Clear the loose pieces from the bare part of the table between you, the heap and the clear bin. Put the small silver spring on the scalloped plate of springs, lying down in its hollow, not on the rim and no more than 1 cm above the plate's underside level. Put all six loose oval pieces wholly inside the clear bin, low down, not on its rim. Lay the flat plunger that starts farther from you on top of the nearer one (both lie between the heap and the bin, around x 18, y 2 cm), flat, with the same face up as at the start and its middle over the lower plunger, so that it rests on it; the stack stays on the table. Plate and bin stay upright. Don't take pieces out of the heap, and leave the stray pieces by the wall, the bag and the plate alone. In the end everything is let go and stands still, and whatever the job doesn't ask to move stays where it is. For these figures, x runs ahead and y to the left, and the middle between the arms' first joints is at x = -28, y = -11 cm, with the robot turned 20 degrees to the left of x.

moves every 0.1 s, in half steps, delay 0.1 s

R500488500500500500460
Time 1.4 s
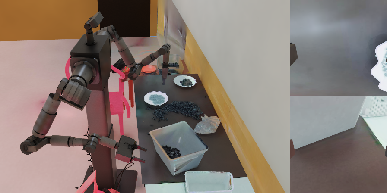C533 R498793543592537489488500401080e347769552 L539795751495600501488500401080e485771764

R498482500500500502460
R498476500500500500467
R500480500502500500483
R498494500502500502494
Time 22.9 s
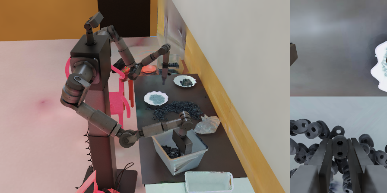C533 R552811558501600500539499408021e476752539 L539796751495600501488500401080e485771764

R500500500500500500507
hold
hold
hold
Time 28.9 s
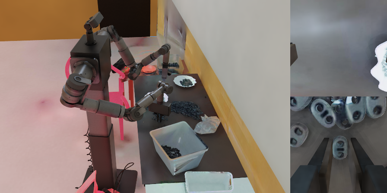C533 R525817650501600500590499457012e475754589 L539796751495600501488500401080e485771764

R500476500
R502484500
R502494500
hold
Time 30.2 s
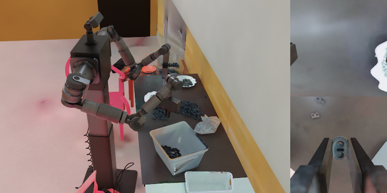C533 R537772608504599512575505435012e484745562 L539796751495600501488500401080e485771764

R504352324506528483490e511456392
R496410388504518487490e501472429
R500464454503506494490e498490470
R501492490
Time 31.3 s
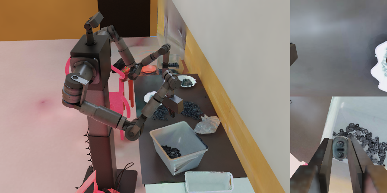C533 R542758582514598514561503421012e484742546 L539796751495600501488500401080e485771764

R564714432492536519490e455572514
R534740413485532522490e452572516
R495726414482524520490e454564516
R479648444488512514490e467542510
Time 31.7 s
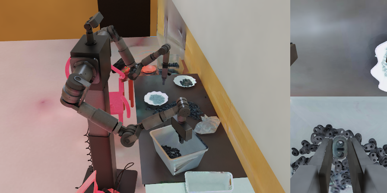C533 R552803564504600502541500409012e478753548 L539796751495600501488500401080e485771764

R483562480495504509490e486516504
R496512499
hold
hold
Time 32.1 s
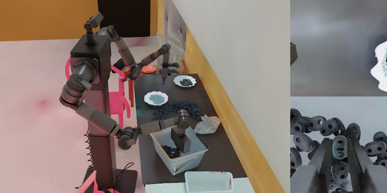C533 R549811561500600500539500408012e474757549 L539796751495600501488500401080e485771764

hold
R500500500500500500517
R500500500500500500517
R500500500500500500507
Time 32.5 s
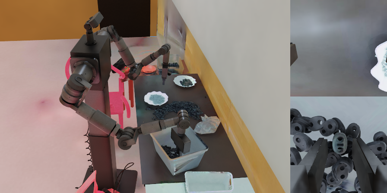C533 R549811561500600500539500408028e474757549 L539796751495600501488500401080e485771764

hold
hold
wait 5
R501480508502502498500e504496500
R503430526505508495500e514484498
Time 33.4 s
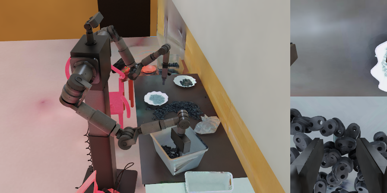C533 R549810562501600501538500408028e476756549 L539796751495600501488500401080e485771764

R502370546507514493500e528466497
R491326556509516491500e538450495
R472310554509516489500e540444495
R451318544505514489500e540442495
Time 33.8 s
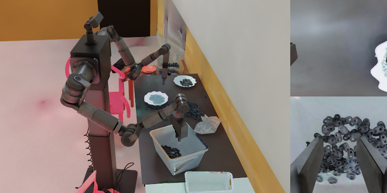C533 R545777574505600507526505404028e481748548 L539796751495600501488500401080e485771764

R443342531499510490500e536442496
R446384517497506492500e528452497
R465430506497504494500e516470498
R490472501e508486499
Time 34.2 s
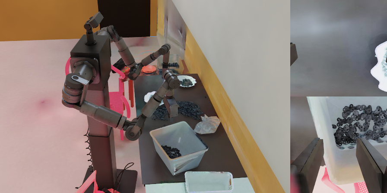C533 R534752578511599506521504402028e486740547 L539796751495600501488500401080e485771764

R500494500
hold
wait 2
R502516518e499506512
R506554568499504506500e495522541
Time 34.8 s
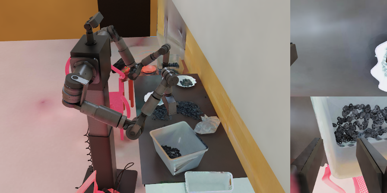C533 R534751579512599506520503402028e486740551 L539796751495600501488500401080e485771764

R504606632498510512500e490538580
R489648685498512514500e478554612
R461674720496512515500e462560634
R434678730496512513500e451554639
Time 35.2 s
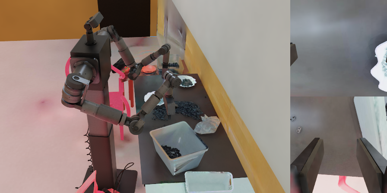C533 R534780614504600503508503400028e482748568 L539796751495600501488500401080e485771764

R409668725495510509500e440546636
R401638694495508505500e440534620
R408602652496506502500e447522595
R439556590e465512557
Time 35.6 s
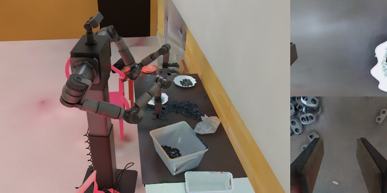C533 R517809655501600500499500400028e473755590 L539796751495600501488500401080e485771764

R472522538e483506522
R491506507
R498502500
hold
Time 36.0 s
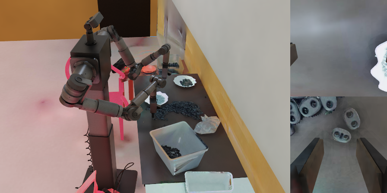C533 R513812659501600500500500400028e469757596 L539796751495600501488500401080e485771764

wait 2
R500504500500500498506
R500506500500500498506
R500508498
R500508498
R500508498
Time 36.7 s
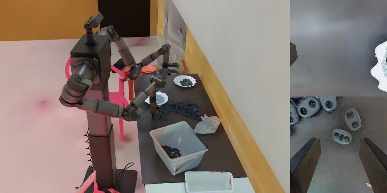C533 R513813659502600500500500400034e469757596 L539796751495600501488500401080e485771764

R500506500
R498506500500502502500
R498506498
R500506500
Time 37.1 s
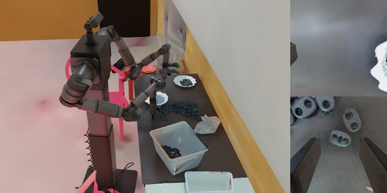C533 R513815659501600500499500400034e469758596 L539796751495600501488500401080e485771764

R500506500
R500508498
R500508500
R500506500
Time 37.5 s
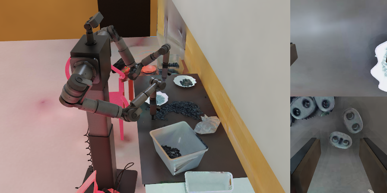C533 R513816659501600500499500400034e468758595 L539796751495600501488500401080e485771764

hold
hold
Re507498493
Re507496493
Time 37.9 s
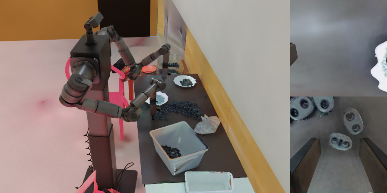C533 R512817659500600501499501400034e468758595 L539796751495600501488500401080e485771764

hold
hold
hold
hold
R502500500
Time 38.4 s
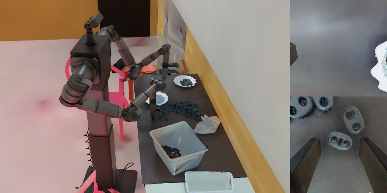C533 R513817659500600500499500400034e469758595 L539796751495600501488500401080e485771764

R504500500
R506500499
R504500500
hold
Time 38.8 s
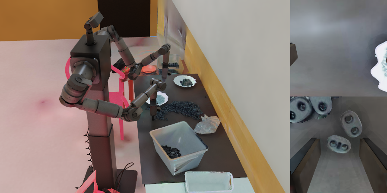C533 R514817658501600500499500400034e469758595 L539796751495600501488500401080e485771764

hold
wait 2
R500500500500500500477
R502500500500500500477
R500500500500500500491
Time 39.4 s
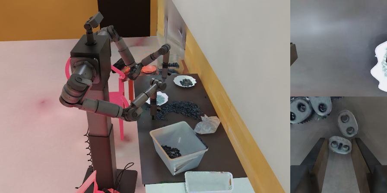C533 R514817659500600500499500400019e469757595 L539796751495600501488500401080e485771764

R500500500500500500493
R500500500500500500493
R500500500500500500493
R500488500
R500476500
R502484502
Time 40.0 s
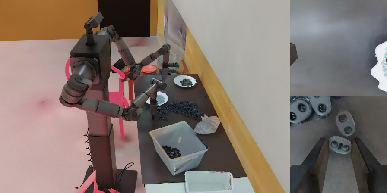C533 R514815658500600500499500400019e470757595 L539796751495600501488500401080e485771764

R502496502
hold
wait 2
R510486481e508498487
R537450427502496504490e528492448
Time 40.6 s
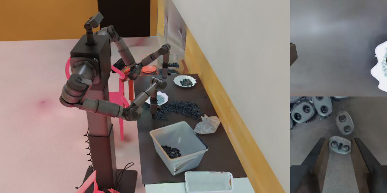C533 R514813658500600500499500400019e472756590 L539796751495600501488500401080e485771764

R567400357507490505490e550480403
R582352296508486503490e562466363
R577320261509484495490e559450340
R555304245511482489490e548440331
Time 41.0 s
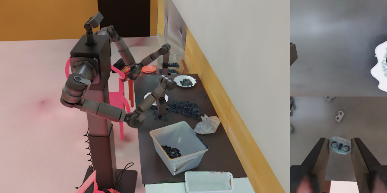C533 R527784620496600506512506401019e481750570 L539796751495600501488500401080e485771764

R525320263506482485490e529438345
R502352304502488484490e515444373
R495406378500494486490e504464419
R500464450501500494490e500486466
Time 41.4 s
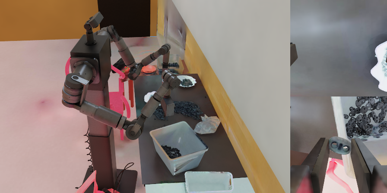C533 R528754580506599508524507403019e486740545 L539796751495600501488500401080e485771764

R503494490
hold
hold
hold
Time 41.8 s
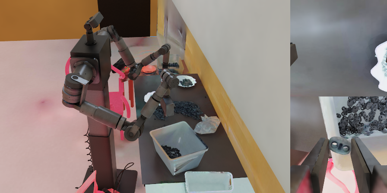C533 R528753579506599508524507403019e485740542 L539796751495600501488500401080e485771764

R510510499e496506499
R534544496502504500490e488520499
R559590487504510503490e478538501
R569634469503512506490e468552502
R564668450497512506490e462560503
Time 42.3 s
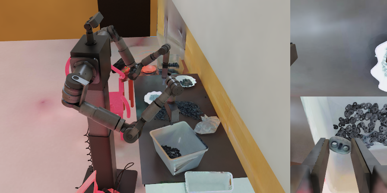C533 R541770576506599510519509402019e482745543 L539796751495600501488500401080e485771764

R546682436491510507490e460558503
R523678427487508510490e460552503
R504648435487504510490e468540504
R495594458491500505490e478526503
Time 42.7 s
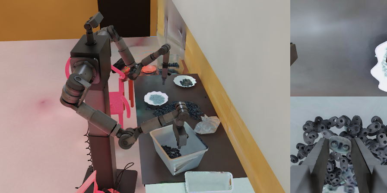C533 R549805561502600501514501401019e475755543 L539796751495600501488500401080e485771764

R492540485e490512501
R496508499
hold
hold
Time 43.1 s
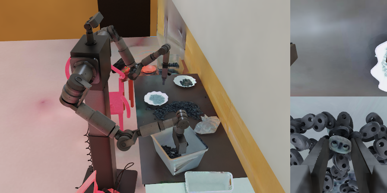C533 R548809560501600500514499401019e473757543 L539796751495600501488500401080e485771764

hold
R498502500500502500514
R500500500500502500512
hold
hold
